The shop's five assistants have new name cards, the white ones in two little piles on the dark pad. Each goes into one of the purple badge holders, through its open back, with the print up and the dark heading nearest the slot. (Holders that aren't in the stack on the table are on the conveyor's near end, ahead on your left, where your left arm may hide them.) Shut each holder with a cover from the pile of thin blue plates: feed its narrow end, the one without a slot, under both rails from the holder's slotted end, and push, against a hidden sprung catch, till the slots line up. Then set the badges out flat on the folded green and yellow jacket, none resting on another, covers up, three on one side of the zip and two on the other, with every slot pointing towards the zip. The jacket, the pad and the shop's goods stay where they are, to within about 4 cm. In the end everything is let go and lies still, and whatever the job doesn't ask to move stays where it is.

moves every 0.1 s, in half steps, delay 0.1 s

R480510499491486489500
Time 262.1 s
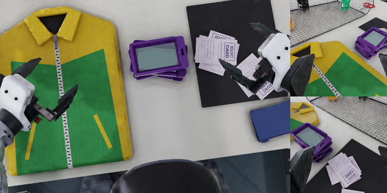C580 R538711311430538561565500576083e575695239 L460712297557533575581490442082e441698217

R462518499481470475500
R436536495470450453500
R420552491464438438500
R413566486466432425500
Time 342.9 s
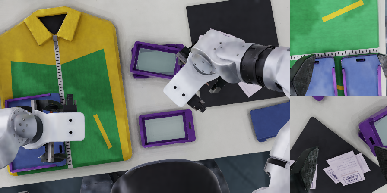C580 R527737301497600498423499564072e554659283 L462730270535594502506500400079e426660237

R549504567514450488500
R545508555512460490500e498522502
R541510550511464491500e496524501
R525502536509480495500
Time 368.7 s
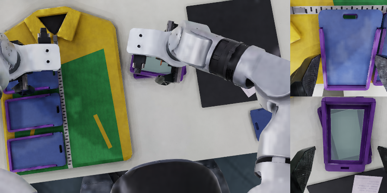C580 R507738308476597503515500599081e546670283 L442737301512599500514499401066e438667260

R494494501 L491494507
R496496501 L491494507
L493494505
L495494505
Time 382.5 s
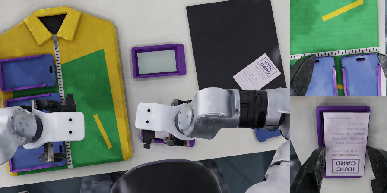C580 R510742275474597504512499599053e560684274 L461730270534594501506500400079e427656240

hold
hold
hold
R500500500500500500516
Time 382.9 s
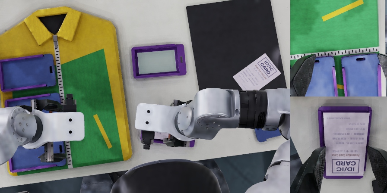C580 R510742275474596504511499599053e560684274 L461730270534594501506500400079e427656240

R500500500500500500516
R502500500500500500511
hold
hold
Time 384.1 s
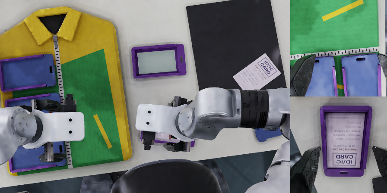C580 R511741274474596502510500600067e561682274 L461730270534594501506500400079e427656240

R539496508503428505500
R546500500499406508500
R553502497497394508500
R558506490495390505500
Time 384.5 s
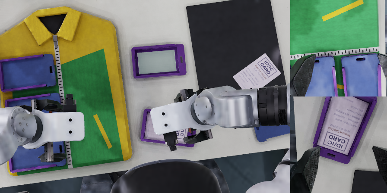C580 R518739276472596492470499595067e566671275 L461730270534594501506500400079e427656240

R563506495495390503500
R563506499495390503500
R564504503496390501500
R566502505496392499500
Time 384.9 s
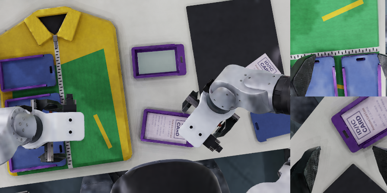C580 R527739276480594472418499557067e569666275 L461730270534594501506500400079e427656240

R566500505494392499500e478514515
R568500507494394499500e474518515
R565498513494396499500
R565496513494396497500
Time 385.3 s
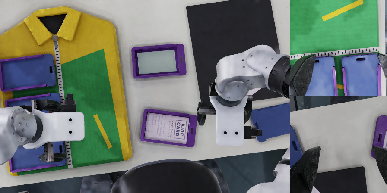C580 R538740276502593462400500493067e565668277 L461730270534594501506500400079e427657240

R565496513497396495500 L528504504500504500500
R567496513497396495500 L555506508500508500500
R565496513499396494500 L597510514500512500500
R563498511497396494500 L619512519502514500500
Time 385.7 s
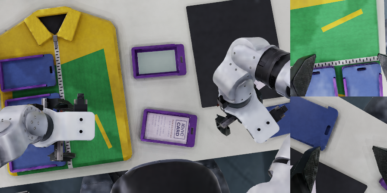C580 R549740277526591469424499435067e561670279 L468731271534594500502499400079e429659245

R561496515501394494500 L631512518502514502500
R564496521503394492500 L626512522501512504500
R557494522507400493500e519466497 L610514521501510504500
R552498517505404495500e501442510 L591516527503506505500e577546553
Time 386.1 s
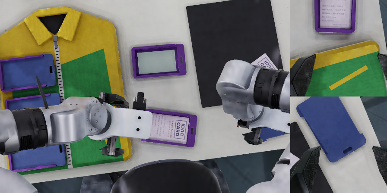C580 R560740278543590490478500402067e564671277 L492734273534594495490498401079e440666262

R542502502499426496500 L551518523e545536522
R538508485495444495500 L522520519
R531508480493472495500 L500510516
R518506484495490495500 L505502507
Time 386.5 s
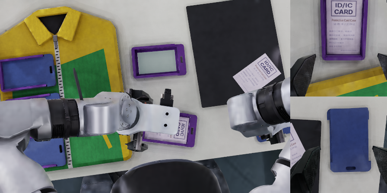C580 R565739280544589512522502403067e562662279 L501738275533594495489499401079e449673267

R511504491 L504498503
R506502497 L504498503
R508500497 L504498503
R508500499 L504498503
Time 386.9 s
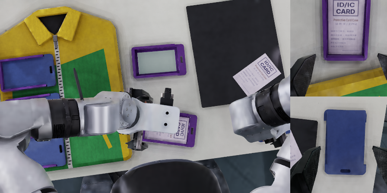C580 R566739279544589512525501403067e561661280 L501739276533594496489499401079e449673267

R506500499 L504498501
hold
hold
hold
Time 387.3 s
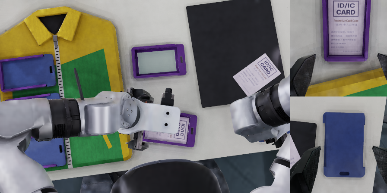C580 R567740279545588512525500403067e561661280 L502738276533594496488500401079e449673267

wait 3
R498508500
R498516500
R498520498
R498514500
R498512502e483500508
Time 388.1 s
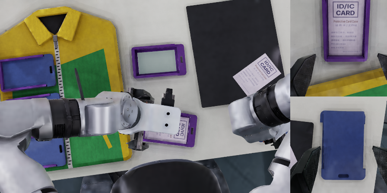C580 R567742279546588511525500403067e560663280 L502738276533594496488500401079e449673268

R498514502e479500509
R502514498
R506512497
R502508498
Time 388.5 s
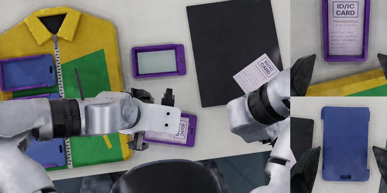C580 R566744279545588512525500403067e557664281 L502738276533594496488500401079e449673268

R503506496
hold
hold
hold
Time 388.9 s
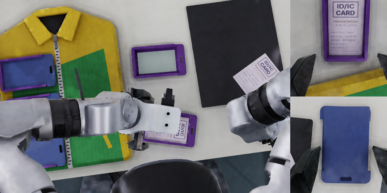C580 R567745279545588512525500403067e557664282 L502738276533594496488500401079e449673268

hold
hold
hold
hold
R500500500502500500480
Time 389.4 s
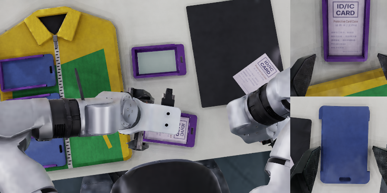C580 R567745279545588512525500403067e557664281 L502738276533594496488500401079e449673268

R500500500502500500480
R500498498500502500489
R500498498498502500489
R500500498500502500489
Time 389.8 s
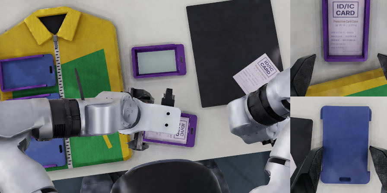C580 R567745279545588513525501403059e557665281 L502738276533594496488500401079e449673268

hold
hold
hold
hold
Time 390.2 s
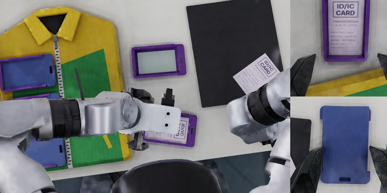C580 R567745279545588512524501403059e557664281 L502738276533594496488500401079e449673267

R500488500 L494510503
R500476502 L487520504500498498500
R494478499500518500490 L485528504
R488490496498538500490 L488528502
R478496495498570502490 L494524501
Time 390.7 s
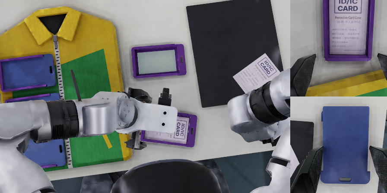C580 R566742278546588509518501402059e558662281 L501741277534594497489501401079e449674267

R472498498500590500490 L496522497
R464498497502602502490 L496516497
R462498495502606502490 L496508497
R460498496502606502490 L496504497498500500472
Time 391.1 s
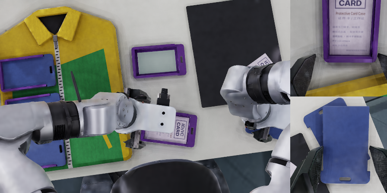C580 R563742277545588484465501406059e557663281 L500744277534594497489501401079e449676266

R460500496500606502490 L499504496498500500472
R460500498502606502490 L499504496498500502485
R462498501502606502490 L496504497500498502486
R462496501502606500490 L496504497500498502486
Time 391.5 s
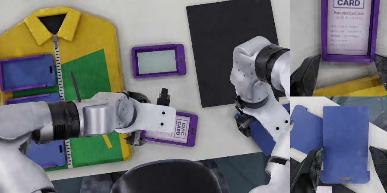C580 R557742275526588460416500446059e558665281 L500744277534594497489501401066e449676266

R465496501502606500490 L497504495498500502486
R464498501502606500490 L496504497
R465500503502606500490 L496504497
R464500501502606500490e555492465 L496504497
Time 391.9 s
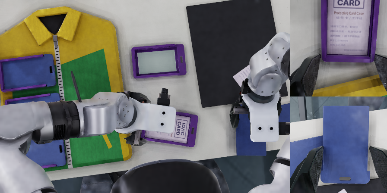C580 R552741274497588453400501508059e563664278 L500744277534594497489500401066e449676266

R464500499502606500490e558488458 L496504497
R460498500502604500490 L496504497
R455498504502602500490 L496504497
R458500498500604500490 L496504497
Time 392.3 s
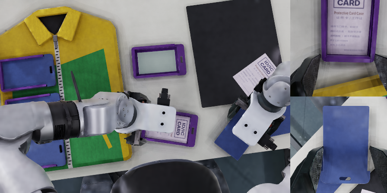C580 R547741273469589465426501567059e573662271 L500744277534594496489500401066e449676266

R464500495500604500490 L496504497
R467500493498598500490 L496504497
R471500494498592498490 L496504497
R477502495498570498490e515506476 L496504497
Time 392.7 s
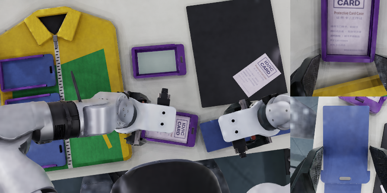C580 R540741272454588491479500598059e578659265 L500744277534594496489500401066e449676266

R483504494498552498490e513510482 L496504497
R487500504502526500490 L496504497
R488494510504510503490 L496504497
R495496507 L496504497
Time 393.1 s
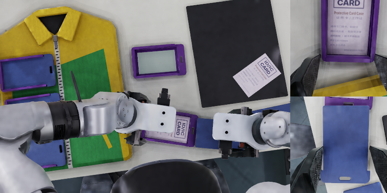C580 R538742271454589503508501600059e580660262 L500744277534594496489500401066e449676266

R497498504 L496504497
L496504497
L496504497
L496504497
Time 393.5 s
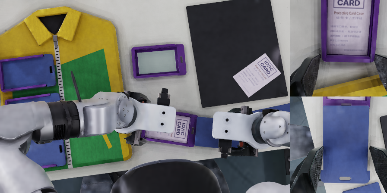C580 R538742271454589503509501600059e580660262 L500744277534594496489500401066e449676266

L496504497
L496504497
L496504497
R496504497500504498490 L496504497
R492508497500508498490 L496504497
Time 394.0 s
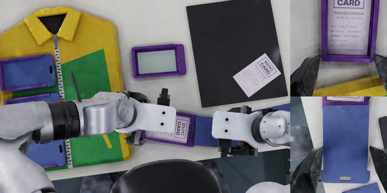C580 R537742272454589504509500600059e580660262 L500744277534594496489500401066e449676266

R491510493498510498490 L496504497
R487510494 L496504497
R486508498 L496504497
R488506498 L496504497
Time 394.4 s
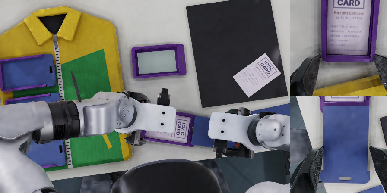C580 R536743271455589506514500599059e580662263 L500744277534594496489500401066e449676266

R488502500 L496504497
R486502500 L496504497
R488500500 L496504497
R484498500 L496504497
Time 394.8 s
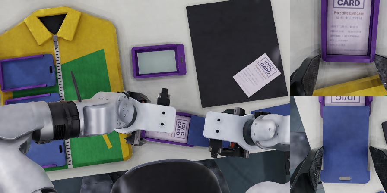C580 R534744271455589506514501599059e579663264 L500744277534594496489500401066e449676266

R482498501 L496504497
R484500500 L496504497
R484500502 L496504497
R482498501 L496504497
